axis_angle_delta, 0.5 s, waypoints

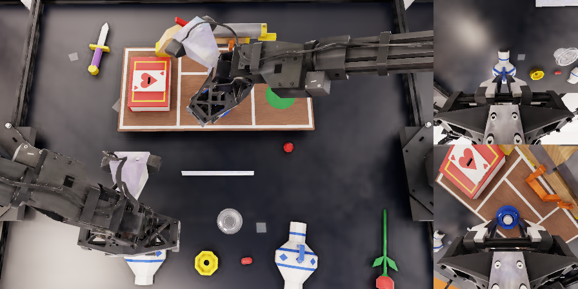R 147 1 50, 16 20 -97, 71 -71 -3, 48. L -133 138 54, -18 0 -98, -2 -100 0, 8. Camera -131 -2 693, 27 1 -96, 0 -100 -1

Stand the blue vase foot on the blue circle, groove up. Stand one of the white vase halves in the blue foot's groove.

right position: 0.0 0.1 0.1; rotation: 0.22 -0.02 0.97 0.5; gripper: 6.0
left position: 0.0 0.0 0.0; rotation: -0.92 -0.40 -0.02 0.5; gripper: 0.0
